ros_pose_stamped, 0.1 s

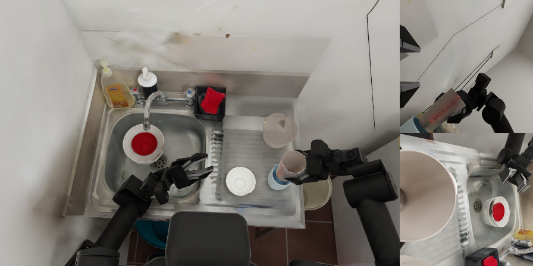R 375 -265 302, 7 75 -66, 99 -13 -4, 68. L 370 3 318, 32 -88 33, -66 -46 -59, 38. Camera 43 15 1332, 39 2 -92, 6 -100 1
right_pose: {position: {x: 0.3755, y: -0.2646, z: 0.3020}, orientation: {x: -0.691, y: -0.594, z: -0.297, w: 0.285}}
right_gripper: {position: 0.0682}
left_pose: {position: {x: 0.3701, y: 0.0027, z: 0.3179}, orientation: {x: 0.337, y: -0.468, z: 0.786, w: 0.220}}
left_gripper: {position: 0.0384}

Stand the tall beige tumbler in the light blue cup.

right_pose: {position: {x: 0.3734, y: -0.2644, z: 0.2891}, orientation: {x: -0.692, y: -0.594, z: -0.296, w: 0.286}}
right_gripper: {position: 0.0275}
left_pose: {position: {x: 0.3699, y: 0.0030, z: 0.3181}, orientation: {x: 0.337, y: -0.469, z: 0.786, w: 0.220}}
left_gripper: {position: 0.0385}
